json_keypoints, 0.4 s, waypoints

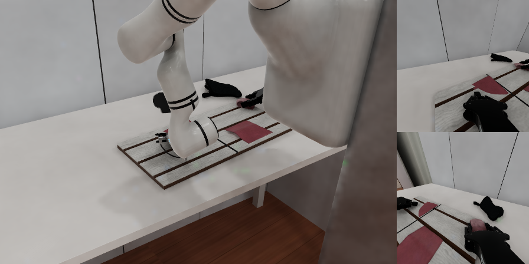R 429 -241 30, 72 44 -53, 52 -85 0, 48. L 394 91 25, 80 -31 -52, -38 -92 -5, 0. Camera -374 581 576, 68 -53 -51, -60 -80 1
{"right": {"points": [342.2, -294.3, 93.4, 411.4, -212.3, 29.8, 446.7, -270.4, 29.7]}, "left": {"points": [298.5, 128.2, 87.2, 390.6, 82.2, 24.5, 398.2, 100.7, 25.5]}}

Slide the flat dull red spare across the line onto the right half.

{"right": {"points": [342.3, -295.7, 93.4, 412.7, -216.1, 29.8, 444.8, -268.1, 29.6]}, "left": {"points": [301.3, 119.2, 88.9, 392.0, 73.0, 24.5, 399.8, 91.4, 25.4]}}
